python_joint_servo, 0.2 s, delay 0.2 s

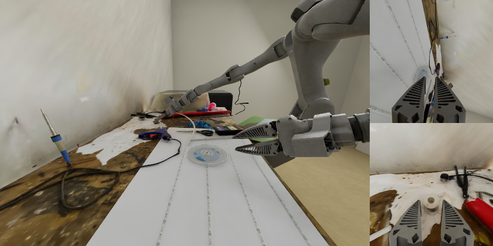R joints -10 -11 -82 -40 79 -13 -17, 827 -36 26, 79 19 -58, 22 -97 -1, 71. L joints 146 7 -58 -116 -119 57 -17, 195 432 137, 90 -24 -38, 36 -10 93, 30. Camera 176 886 327, 39 -88 -28, -91 -41 -1
right.servo_j([-0.176, -0.185, -1.428, -0.691, 1.387, -0.219, -0.294])
right.gripper.move(0.071)
left.servo_j([2.553, 0.122, -1.012, -2.021, -2.079, 0.998, -0.293])
left.gripper.move(0.030)

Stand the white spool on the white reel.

right.servo_j([-0.170, -0.177, -1.429, -0.681, 1.385, -0.222, -0.295])
right.gripper.move(0.010)
left.gripper.move(0.034)
